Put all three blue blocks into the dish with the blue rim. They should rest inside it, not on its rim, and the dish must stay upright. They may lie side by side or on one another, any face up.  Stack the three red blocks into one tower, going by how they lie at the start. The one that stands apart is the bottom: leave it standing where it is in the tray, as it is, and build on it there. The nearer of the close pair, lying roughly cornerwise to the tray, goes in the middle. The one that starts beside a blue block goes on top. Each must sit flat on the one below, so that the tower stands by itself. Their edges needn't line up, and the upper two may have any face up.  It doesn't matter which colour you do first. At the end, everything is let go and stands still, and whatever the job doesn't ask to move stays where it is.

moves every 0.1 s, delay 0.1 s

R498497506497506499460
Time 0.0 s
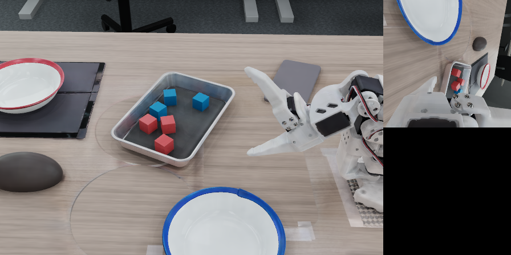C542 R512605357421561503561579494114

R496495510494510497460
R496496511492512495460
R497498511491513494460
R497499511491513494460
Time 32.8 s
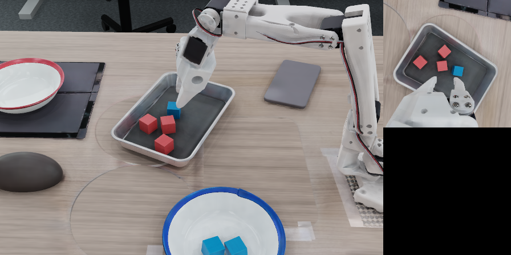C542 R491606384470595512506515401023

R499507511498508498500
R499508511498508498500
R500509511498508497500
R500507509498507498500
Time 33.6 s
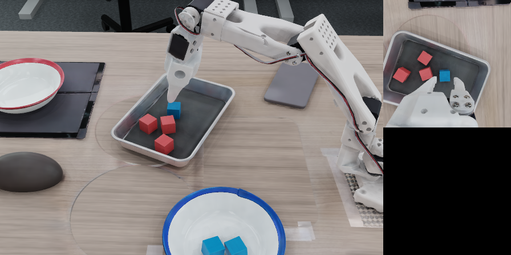C542 R489610391474596513489510401023

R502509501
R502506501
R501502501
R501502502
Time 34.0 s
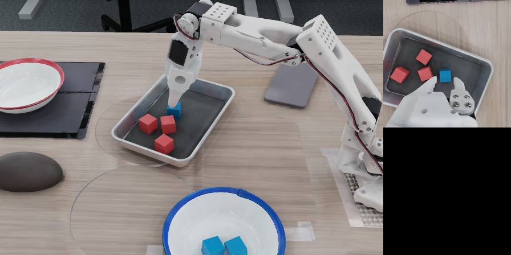C542 R489612391476596512489509401023

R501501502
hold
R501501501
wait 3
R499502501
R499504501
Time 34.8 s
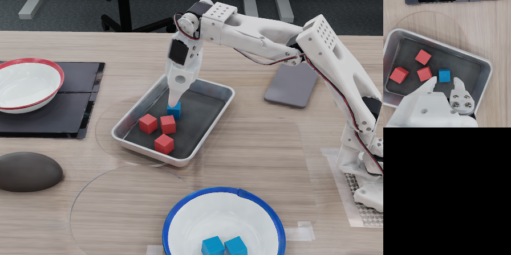C542 R489612392475596512488510401023

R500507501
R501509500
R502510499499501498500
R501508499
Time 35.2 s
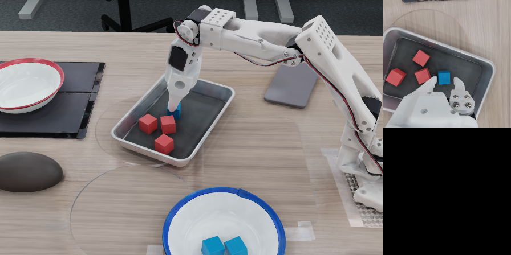C542 R489615392476596512488509401023

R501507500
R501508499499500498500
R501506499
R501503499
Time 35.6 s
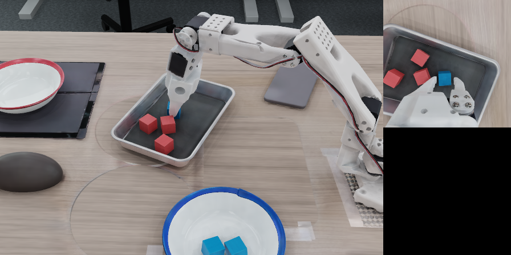C542 R489618392478597511488509401023

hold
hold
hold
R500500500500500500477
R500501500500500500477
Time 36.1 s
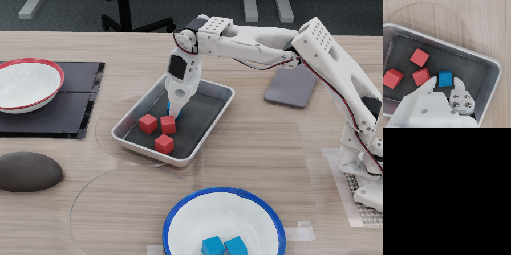C542 R489618392478597511488509401019

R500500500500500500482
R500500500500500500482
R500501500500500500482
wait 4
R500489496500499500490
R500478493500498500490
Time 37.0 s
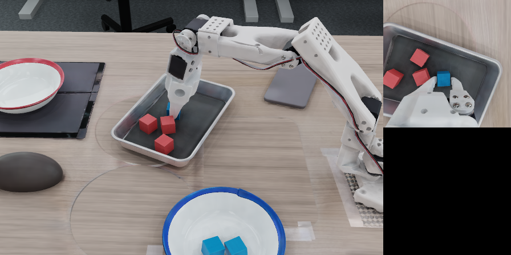C542 R490618392479597511488508401019

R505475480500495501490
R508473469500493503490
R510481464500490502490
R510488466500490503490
